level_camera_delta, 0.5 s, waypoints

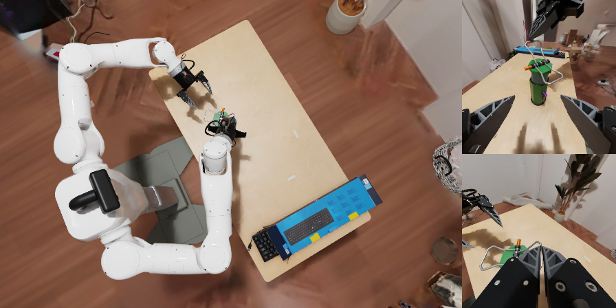R 8 1141 299, 25 64 73, 97 -13 -22, 4. L -116 1203 404, 61 51 -61, -70 0 -71, 82. Camera 1407, 0 99 14, 100 0 0

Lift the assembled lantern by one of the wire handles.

R470487507500499500497 L500500500500500500501
